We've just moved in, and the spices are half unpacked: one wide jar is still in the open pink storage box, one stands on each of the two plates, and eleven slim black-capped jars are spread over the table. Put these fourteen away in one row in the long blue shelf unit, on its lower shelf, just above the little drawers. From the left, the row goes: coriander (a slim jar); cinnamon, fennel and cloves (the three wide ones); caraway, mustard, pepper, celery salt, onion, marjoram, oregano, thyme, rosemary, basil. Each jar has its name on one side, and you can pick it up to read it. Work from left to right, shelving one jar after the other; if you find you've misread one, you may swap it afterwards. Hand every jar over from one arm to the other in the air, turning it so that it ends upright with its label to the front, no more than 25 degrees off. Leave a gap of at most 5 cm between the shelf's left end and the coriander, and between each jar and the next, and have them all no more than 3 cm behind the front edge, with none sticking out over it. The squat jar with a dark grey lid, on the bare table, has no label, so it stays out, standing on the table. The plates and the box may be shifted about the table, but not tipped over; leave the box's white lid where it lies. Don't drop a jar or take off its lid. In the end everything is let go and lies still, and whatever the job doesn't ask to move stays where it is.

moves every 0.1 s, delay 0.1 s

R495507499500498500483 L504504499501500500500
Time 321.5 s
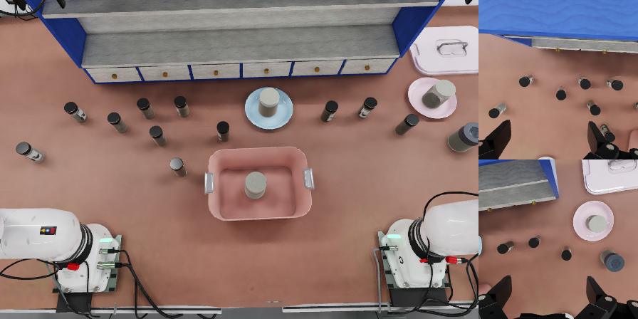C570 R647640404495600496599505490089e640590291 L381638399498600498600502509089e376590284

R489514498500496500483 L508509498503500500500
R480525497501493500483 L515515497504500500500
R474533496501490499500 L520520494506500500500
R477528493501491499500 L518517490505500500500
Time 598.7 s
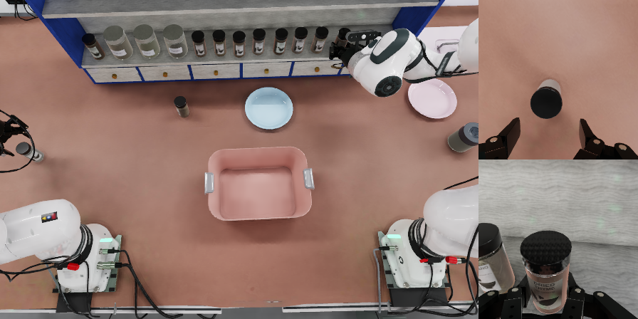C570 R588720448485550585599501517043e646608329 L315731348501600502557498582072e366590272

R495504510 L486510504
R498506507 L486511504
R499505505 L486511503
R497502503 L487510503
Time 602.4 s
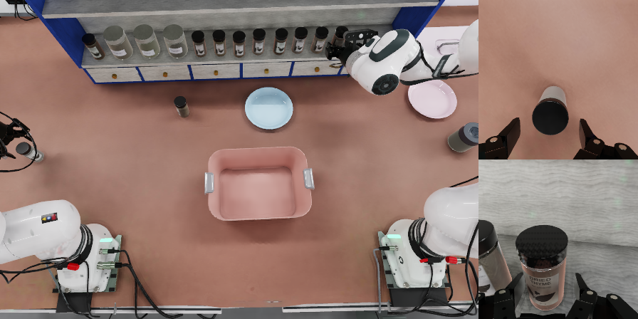C570 R588723450485551585599500517063e649612332 L313738348501600500557500582072e363591280

R497487492 L494517503
R497485488 L494513503
R499483484e500485483 L494511504
R501482480e499482479 L494509504
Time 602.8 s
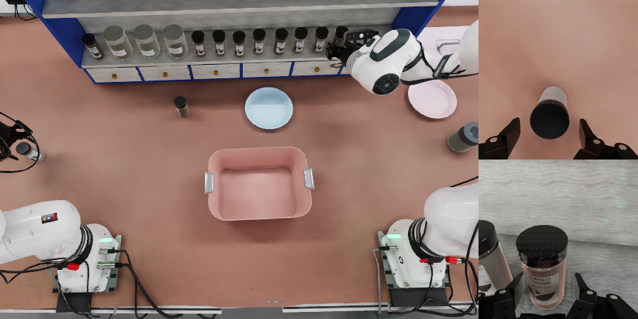C570 R587722449484551584598501518063e650611331 L313740348501600499557500582072e363591282

R503482477 L494508504
R505482475 L494508504
R505481473502500498500 L494508503
R505480472503500498500 L496506502
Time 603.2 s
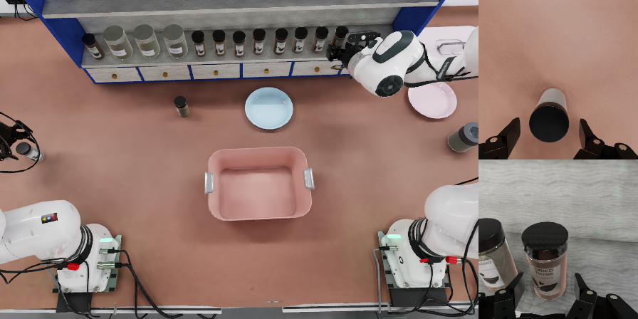C570 R587721445483552584598502518063e652610329 L312741348500600500558500582072e362591283

R505479471503500498500 L496503502500501500460
R505479470503501499500 L497500502500500500460
R501479466503501499500 L497498502501500500460
R497478461503500500500e479470460 L498498502500500500460
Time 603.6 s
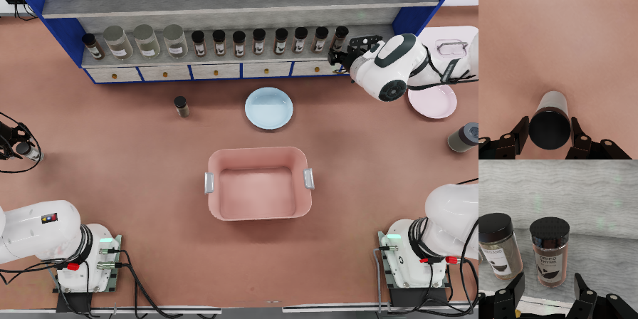C570 R588720440483552584598501519063e651606325 L311742348500600500558500581046e362592285

R485479460503499500509e477473462 L500490501500500500460
R477481460503499499509 L501483500500501500460
R482485469503500499509 L502483499500501499460
R477487474504501499500 L504470498
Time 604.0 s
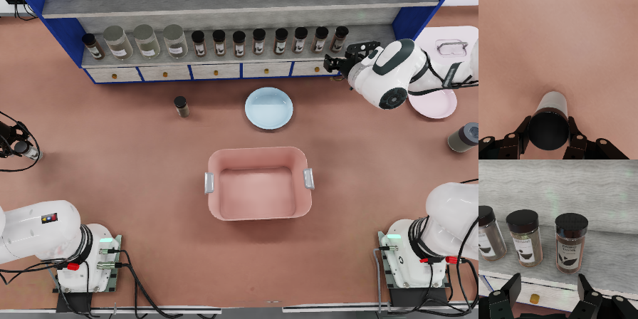C570 R581717431480553583597502522072e649602320 L310741350500600500558500581046e362592284

R472488477504500499500 L505458496500502499490
R473489480504500499500 L506457495
R471489481504500498500 L510451495500503501490
R471489481504500498500 L515449495500503501490
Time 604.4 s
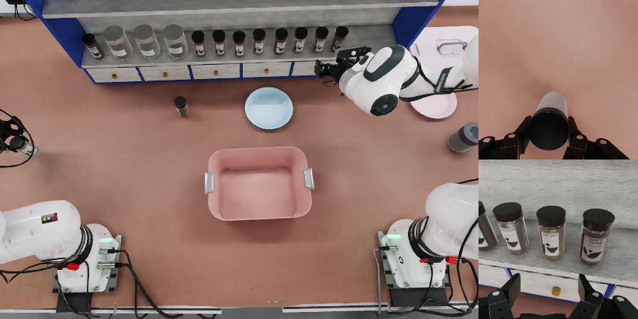C570 R572717426478553582597504523072e645601319 L311732351502600501560498580046e364591278

R470489481505499497500 L518447495499502502490
R468489480505498497500 L526450498499502502490
R468489480505498497500 L532454500499502503490
R468490481504499497500 L536459501499502503490
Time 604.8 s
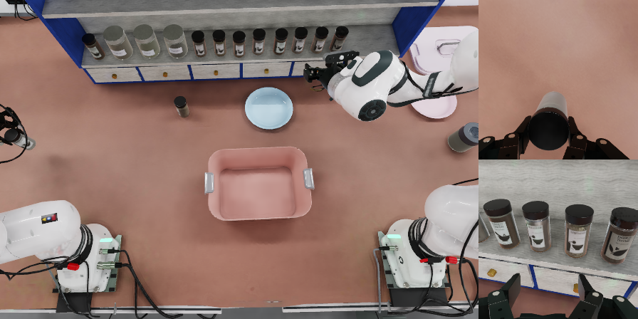C570 R562716421477553582597503525072e642601319 L318720353504600502564497577046e368590267

R468491481504499497500 L540468501499502504490
R467491482504498498500 L542475501498502504490
R466492482504498498500 L544481500498502504490
R466493483504498498500 L546487500498501504490
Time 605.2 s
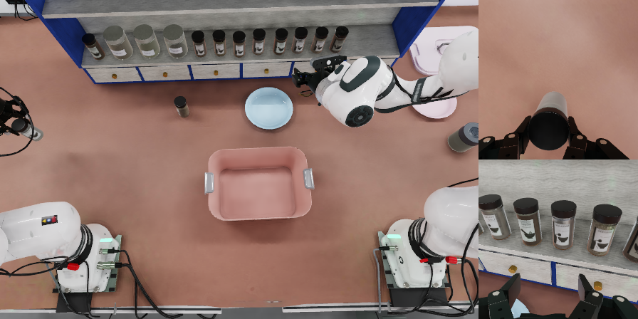C570 R552715416476552582596502527072e639601319 L330712357503600501567497574046e371590261

R464494483504498499500 L547491499499501503490
R463495484503498499500 L548493499
R462496484503498499500 L549493499500500502490
R460496486502498500500 L549493499
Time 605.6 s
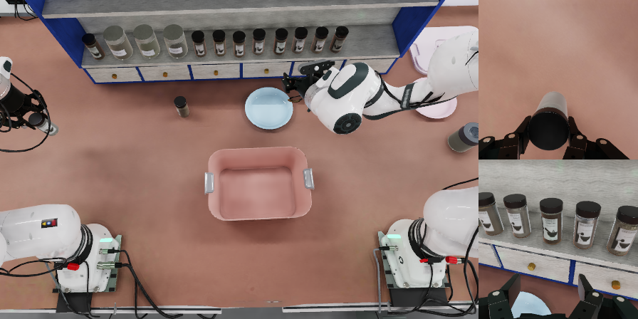C570 R543715411475552582596501529072e635602320 L344711362502600500570499571046e373590259

R459496487502498500500 L549492499500500502490
R458496488502498500500 L548493499
R458496487502497500500 L548493500500500502490
R458496487502497501500 L546493500
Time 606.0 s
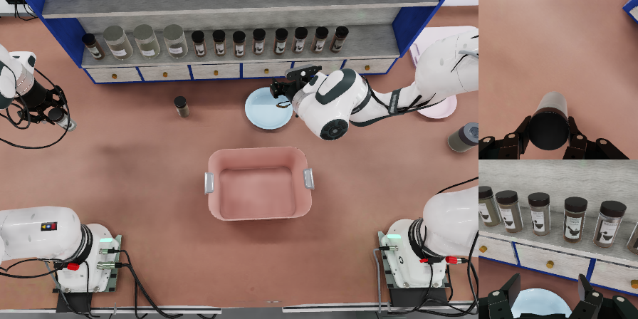C570 R532715406473552581595500532072e632604322 L359711365502600500572499569046e374590259

R458496487502498501500 L546493501500500502490
R458495487502498501500 L545492503
R457495487503498500500 L544492505500500502490
R457495486503498500500 L544492507
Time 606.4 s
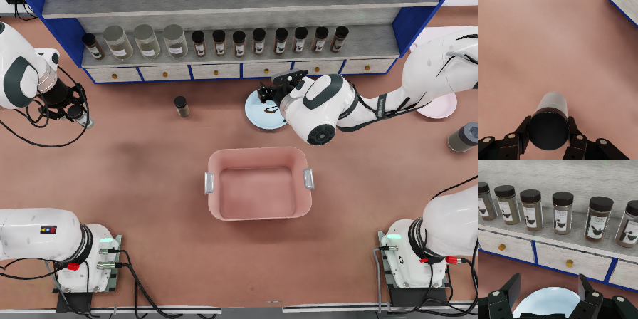C570 R522715402470552580594500534072e629606326 L373710368502600501575498567046e375590260

R457495486502498500500 L544493509499499502490
R457495486502498501500 L544495510499499502490
R457495487502498501500 L544497511498500502490
R457495488502498501500 L544498512
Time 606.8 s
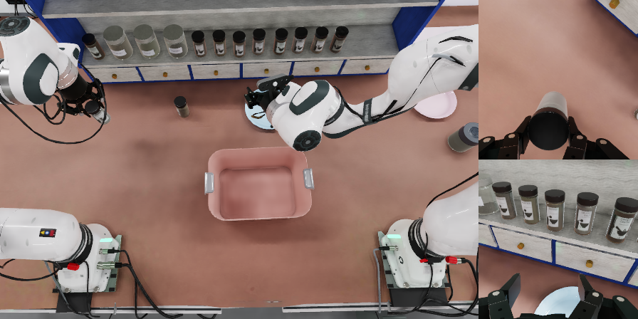C570 R511715397468552579593500537072e625610329 L387708371502600502577497564046e376590262

R458496487502498500500 L544498512498500502490
R457496487502498500500 L545498512
R457495487503498501500 L545498512498499502490
R457495487503498501500 L545498512498499502490
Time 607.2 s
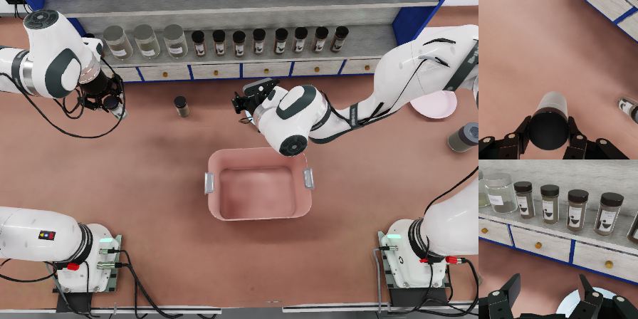C570 R500715393466552578592500539072e620613331 L401707375501600502579498562046e377589268

R457495487503498501500 L545498512498500501490
R457495487502498501500 L545497512
R457494487 L544497512498499502490
R456493486502499501500 L544497512498499502490
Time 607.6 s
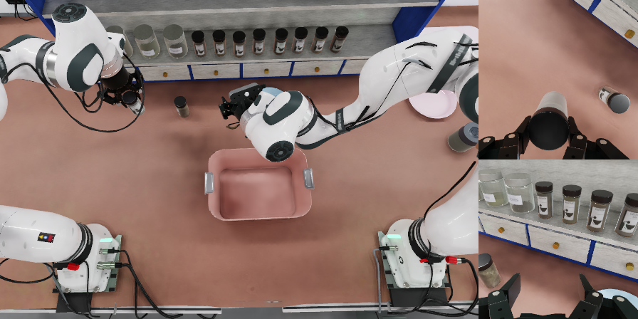C570 R490715389464552577591501542072e614618333 L416707379502600502580497559046e379590275

R456493486503498501500 L545497512498500502490
R456493486503498501500 L544497513498500503490
R457493486503498501500 L543497513498500503490
R458493487503499501500 L542497514499500504490
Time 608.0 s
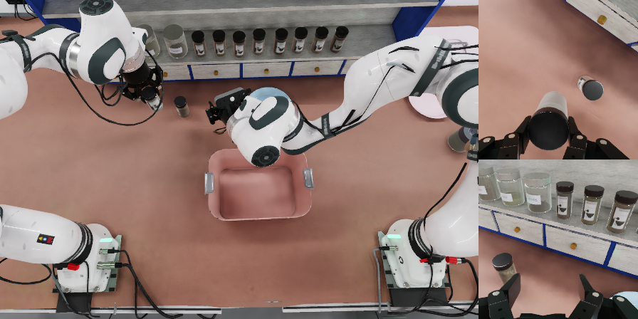C570 R481715385462552576590501544072e609622334 L429706382504600501582496557046e382590282

R460492487 L539497515499500504490
R463492488502499501500 L534498515500500505490
R467491489 L527498514500500505490
R471491492 L521498513500499505490
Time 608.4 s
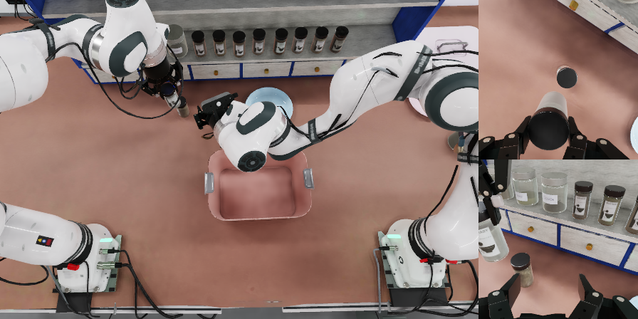C570 R472716381461552576589500546072e603626335 L443706385505600500583496555046e385592289

R475490493503500501500 L515497511500499505490
R481490495503500501500 L507497509501498505490
R482490494503500501500 L504496507501498505490
R484489495503500501500 L502496506501498506490
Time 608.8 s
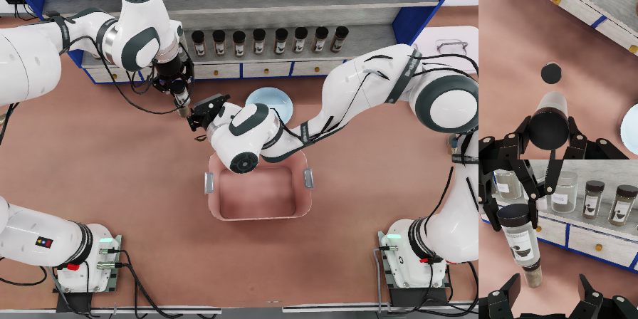C570 R467716380460553575588500547072e600629335 L450706388505600499584496554046e387594295

R484489494503501501500 L502496505501498506490
R484489494503501502500e486498489 L503496506501498505490
R484489493503501502500 L503497506501498505490
R483488493504500502500 L502497506501498505490
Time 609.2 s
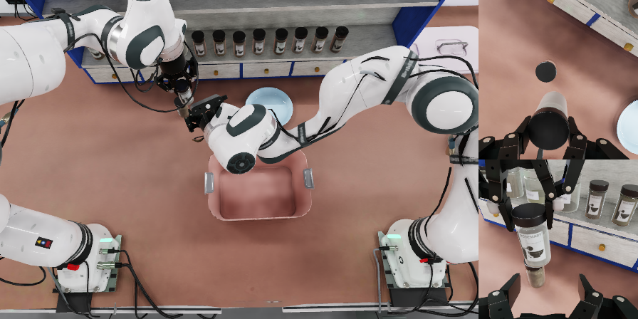C570 R465717379460553575588500547072e599630335 L453706389505600499585496553046e388595297

R484487494504500502500 L501498505501498505490
R486487495503500502500 L498497505502498505490
R489487496503500502500 L495497504502498506490
R490488496503501502500 L493497503502498506490
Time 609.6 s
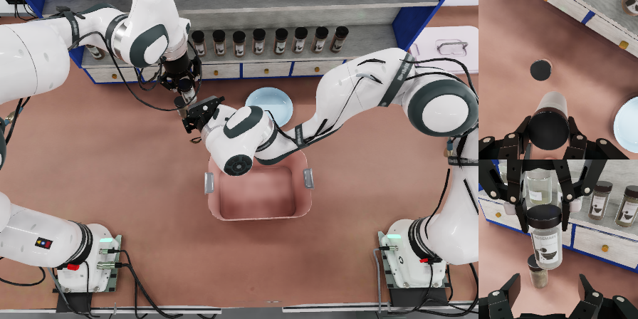C570 R463716378460553575588500548072e597630334 L455706389505600499585496553046e389595298

R490488496503501502500 L493497503501497505490
R490488496503500502500 L493497503501497505490
R492489496503501502500 L494497503501498504490
R495491498 L495498503501498503490
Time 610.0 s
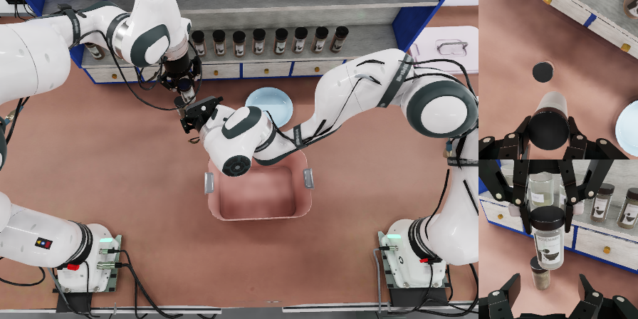C570 R461715377459551575588500548072e596630333 L454705390501600500584499554046e389595298

R499494499 L497499502
R501496501 L497500501
R503497502 L498501501
R503498502
